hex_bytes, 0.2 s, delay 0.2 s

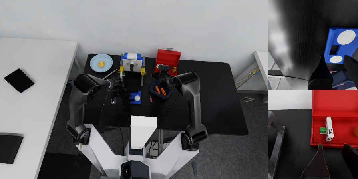R 217 927 626, 8 61 79, 99 2 -11, 40. L -19 928 406, 31 95 5, 3 -6 100, 44. Camera 988, 2 89 46, 100 -2 0

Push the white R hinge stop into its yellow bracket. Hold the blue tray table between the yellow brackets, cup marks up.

7FA8068467EA7FC7F896F8008008008008008008C9
